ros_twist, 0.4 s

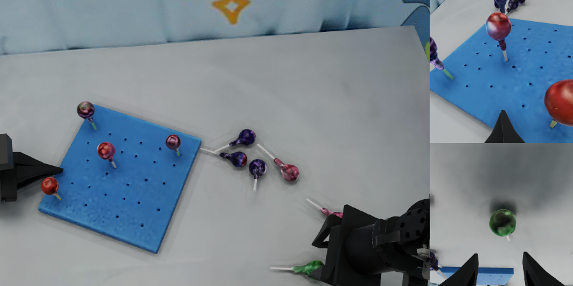R 325 -86 58, 14 42 -90, -95 33 0, 42. L 506 294 27, 14 -89 -43, -99 -9 -14, 0. Camera 159 73 770, 45 -4 -89, -9 -100 0

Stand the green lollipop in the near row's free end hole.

right_twist: {linear: {x: -0.011, y: -0.020, z: -0.005}, angular: {x: -0.04, y: 0.01, z: 0.02}}
right_gripper: {position: 0.042}
left_twist: {linear: {x: 0.000, y: 0.000, z: 0.000}, angular: {x: 0.00, y: 0.00, z: 0.00}}
left_gripper: {position: 0.000}
